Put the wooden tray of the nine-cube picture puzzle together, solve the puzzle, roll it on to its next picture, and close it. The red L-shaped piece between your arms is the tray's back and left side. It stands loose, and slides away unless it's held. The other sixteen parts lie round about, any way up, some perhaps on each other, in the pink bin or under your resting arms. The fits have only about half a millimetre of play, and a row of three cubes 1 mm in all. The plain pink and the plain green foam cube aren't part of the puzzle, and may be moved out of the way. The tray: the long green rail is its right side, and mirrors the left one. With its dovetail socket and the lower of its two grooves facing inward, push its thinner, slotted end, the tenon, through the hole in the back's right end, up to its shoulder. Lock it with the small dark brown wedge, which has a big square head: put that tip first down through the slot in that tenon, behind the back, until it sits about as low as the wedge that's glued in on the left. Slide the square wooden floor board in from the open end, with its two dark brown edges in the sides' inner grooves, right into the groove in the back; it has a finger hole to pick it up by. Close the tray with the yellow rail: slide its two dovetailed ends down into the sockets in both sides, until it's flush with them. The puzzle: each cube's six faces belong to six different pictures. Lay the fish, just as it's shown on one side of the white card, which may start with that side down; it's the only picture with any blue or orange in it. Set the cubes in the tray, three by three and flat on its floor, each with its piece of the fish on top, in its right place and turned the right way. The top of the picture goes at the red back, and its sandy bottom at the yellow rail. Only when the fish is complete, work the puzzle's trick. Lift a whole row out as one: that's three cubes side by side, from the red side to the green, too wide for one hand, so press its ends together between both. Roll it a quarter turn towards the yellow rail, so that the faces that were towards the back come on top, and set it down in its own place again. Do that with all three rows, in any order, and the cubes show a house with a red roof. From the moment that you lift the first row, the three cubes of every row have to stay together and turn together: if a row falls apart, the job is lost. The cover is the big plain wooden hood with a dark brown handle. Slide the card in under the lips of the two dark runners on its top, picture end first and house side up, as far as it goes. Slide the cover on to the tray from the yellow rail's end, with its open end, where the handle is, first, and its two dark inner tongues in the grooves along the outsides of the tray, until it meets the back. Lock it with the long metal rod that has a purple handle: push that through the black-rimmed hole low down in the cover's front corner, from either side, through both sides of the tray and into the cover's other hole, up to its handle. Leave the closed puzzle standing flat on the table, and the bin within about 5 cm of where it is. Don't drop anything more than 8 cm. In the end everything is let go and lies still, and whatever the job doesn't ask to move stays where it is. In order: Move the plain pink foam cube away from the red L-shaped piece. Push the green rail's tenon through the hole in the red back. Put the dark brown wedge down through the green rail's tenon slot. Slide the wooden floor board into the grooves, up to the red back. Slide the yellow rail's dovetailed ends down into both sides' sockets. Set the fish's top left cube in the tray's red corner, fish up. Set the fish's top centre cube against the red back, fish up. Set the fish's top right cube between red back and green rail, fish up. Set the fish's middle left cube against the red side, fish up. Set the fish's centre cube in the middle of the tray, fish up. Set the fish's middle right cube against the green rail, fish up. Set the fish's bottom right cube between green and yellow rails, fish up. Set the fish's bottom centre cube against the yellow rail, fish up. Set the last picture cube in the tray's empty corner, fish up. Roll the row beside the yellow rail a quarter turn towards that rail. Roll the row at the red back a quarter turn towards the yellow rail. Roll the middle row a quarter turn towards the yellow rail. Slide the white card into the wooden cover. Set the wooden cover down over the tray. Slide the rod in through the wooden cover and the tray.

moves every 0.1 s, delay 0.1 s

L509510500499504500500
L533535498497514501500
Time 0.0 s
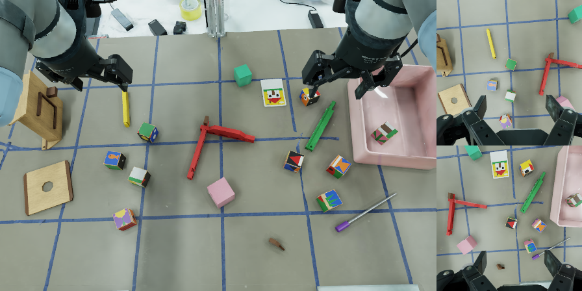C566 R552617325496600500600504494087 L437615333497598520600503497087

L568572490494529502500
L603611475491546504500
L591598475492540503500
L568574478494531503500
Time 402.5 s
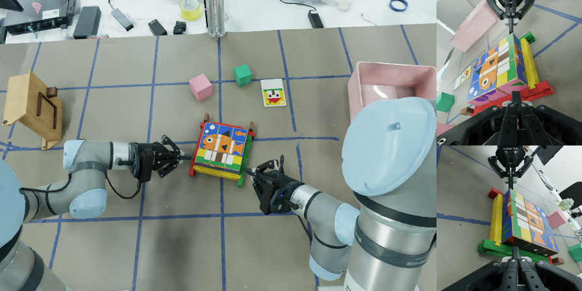C566 R513690314436551558521439577000 L471692325586549515479561423001

R502500510485500504500 L502500509485499504500
R503500514479500506500 L504500512479499505500
R504500516474500507500 L505500515474499507500
R504499518471500508500 L505500516471500508500
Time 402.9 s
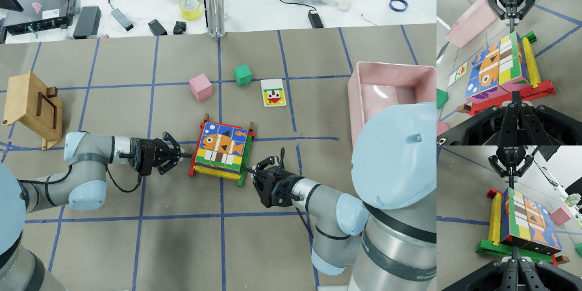C566 R513691316435556551523450584000 L471692327584553509478550416001

R504499518470500508500 L506500517469500508500
R504498519469500509500 L506500517469500508500
R504498519469500509500 L506500517468500508500
R504498519469500509500 L506501517468500508500
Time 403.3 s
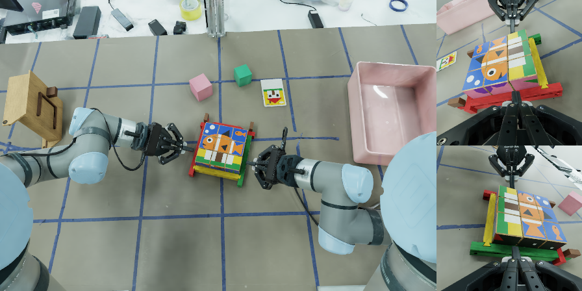C566 R514691321430562536525475593000 L472692332580560495475525407001

R505498519469499509500 L506500517468499509500
R505497519469499509500 L506500517468499509500
R505497519468499509500 L506500517468499509500
R505497519468500509500 L506500517468500509500
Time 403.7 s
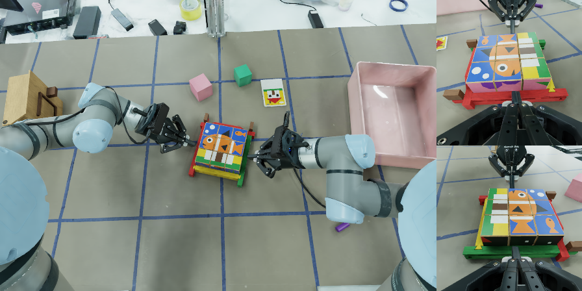C566 R515691325425564518525502597000 L473692336576562479475498403001

R504497519468500508500 L506500516468500509500
R504497519469500508500 L506500516468500508500
R504498519469500508500 L506500516468500508500
R504498519470500508500 L506501516469500508500
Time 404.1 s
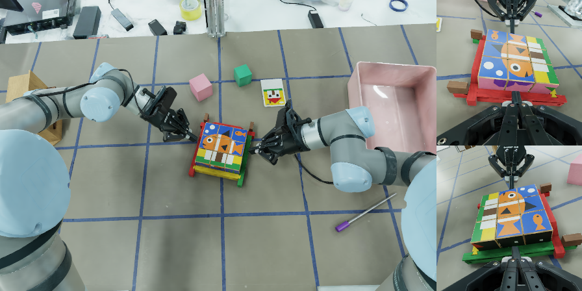C566 R516691331421561499524532592000 L475692341571559461476468408001

R504498515476500507500 L505501513475500507500
R504498514477500507500 L504501512477500506500
R503498513479500506500 L504501511479500506500
R503498512480500506500 L504501510480500505500
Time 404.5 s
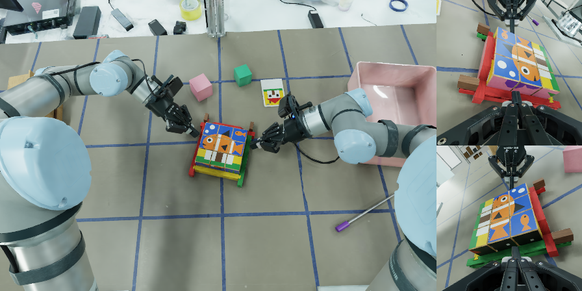C566 R517691334417555488521551583000 L475692344568553450479449417001

R503499512481500505500 L504501510480500505500
R503499512482500505500 L504501510481500505500
R503499511483500505500 L504501509482499505500
R503499511484500505500 L504501508484499505500
